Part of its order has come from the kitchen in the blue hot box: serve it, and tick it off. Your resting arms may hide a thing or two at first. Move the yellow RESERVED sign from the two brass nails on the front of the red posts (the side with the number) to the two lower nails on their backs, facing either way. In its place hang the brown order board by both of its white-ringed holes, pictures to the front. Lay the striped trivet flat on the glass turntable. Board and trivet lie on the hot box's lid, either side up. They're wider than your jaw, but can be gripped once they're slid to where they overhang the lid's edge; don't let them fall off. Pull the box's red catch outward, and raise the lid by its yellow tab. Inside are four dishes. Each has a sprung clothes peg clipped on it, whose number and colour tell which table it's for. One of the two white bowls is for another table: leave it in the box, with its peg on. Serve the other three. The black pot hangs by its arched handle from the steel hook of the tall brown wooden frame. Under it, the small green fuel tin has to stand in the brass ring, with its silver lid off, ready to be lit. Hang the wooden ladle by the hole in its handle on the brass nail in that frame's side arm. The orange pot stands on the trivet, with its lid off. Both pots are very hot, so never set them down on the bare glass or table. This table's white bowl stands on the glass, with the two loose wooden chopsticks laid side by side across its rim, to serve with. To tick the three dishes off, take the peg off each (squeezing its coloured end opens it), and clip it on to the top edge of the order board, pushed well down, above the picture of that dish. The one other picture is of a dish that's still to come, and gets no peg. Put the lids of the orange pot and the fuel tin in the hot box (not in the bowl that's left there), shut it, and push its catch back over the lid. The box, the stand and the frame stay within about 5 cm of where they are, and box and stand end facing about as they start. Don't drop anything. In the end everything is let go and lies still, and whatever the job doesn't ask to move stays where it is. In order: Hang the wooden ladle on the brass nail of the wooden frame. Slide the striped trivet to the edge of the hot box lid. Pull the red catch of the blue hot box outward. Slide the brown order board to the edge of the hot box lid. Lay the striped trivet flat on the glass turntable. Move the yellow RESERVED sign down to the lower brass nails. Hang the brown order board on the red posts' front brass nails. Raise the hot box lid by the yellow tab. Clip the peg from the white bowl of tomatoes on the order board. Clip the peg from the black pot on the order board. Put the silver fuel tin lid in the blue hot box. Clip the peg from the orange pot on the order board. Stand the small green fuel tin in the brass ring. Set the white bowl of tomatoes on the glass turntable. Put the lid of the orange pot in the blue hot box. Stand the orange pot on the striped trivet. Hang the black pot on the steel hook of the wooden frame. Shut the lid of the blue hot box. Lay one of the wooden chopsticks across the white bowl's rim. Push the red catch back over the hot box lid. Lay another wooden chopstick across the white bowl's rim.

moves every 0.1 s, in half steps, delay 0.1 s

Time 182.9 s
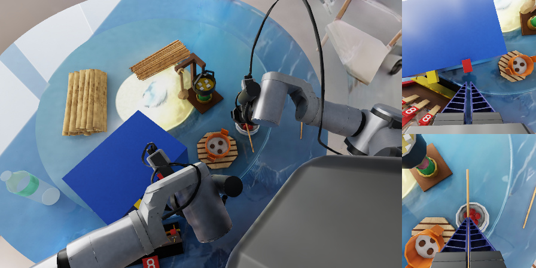C563 R539695362494591542599500513004e603632315 L481673295471589536578501562017e449599234

R503506500e507488507 L518430467503500500523
R504502501500500500514 L516446476500502500522
R501500499500500500511 L510460484500502500512
R503500500500500500507 L503480492500500500506e500470500
L501492499e501476501
